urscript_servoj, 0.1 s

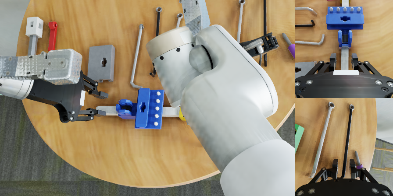R joints 63 7 -81 -42 84 52 -48, 608 -172 23, 46 -35 -82, 22 -85 48, 20. L joints -69 31 93 -57 -32 8 -56, 499 106 54, 1 -51 -86, -100 -1 0, 25. Camera 309 -208 715, 28 31 -91, 10 -95 -29
servoj([1.1082, 0.1182, -1.4133, -0.7308, 1.4583, 0.9074, -0.8293]) # right
rq_move(183) # right
servoj([-1.2087, 0.5423, 1.6238, -0.9895, -0.5567, 0.1390, -0.9801]) # left
rq_move(163) # left

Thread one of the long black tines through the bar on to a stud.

servoj([1.1328, 0.0981, -1.4717, -0.6825, 1.4801, 0.8881, -0.7958]) # right
rq_move(206) # right
rq_move(160) # left
